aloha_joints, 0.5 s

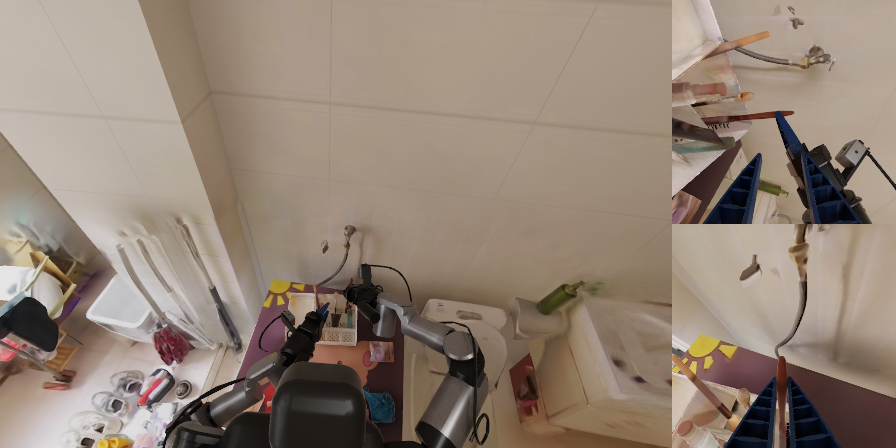R joints -87 -59 94 -90 -36 24 -7, 600 -99 172, 71 36 -60, 32 -93 -19, 9. L joints -25 26 -43 -122 -19 51 -51, 476 -15 213, 89 -38 -24, 25 -3 97, 35. Camera -69 -50 1229, 68 2 -73, 6 -100 3
[-0.428, 0.452, -0.747, -2.134, -0.324, 0.892, -0.893, 0.35, -1.525, -1.029, 1.633, -1.569, -0.631, 0.422, -0.126, 0.09]

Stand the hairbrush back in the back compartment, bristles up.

[-0.428, 0.450, -0.748, -2.133, -0.325, 0.893, -0.893, 0.35, -1.605, -1.054, 1.673, -1.569, -0.753, 0.403, -0.175, 0.00]
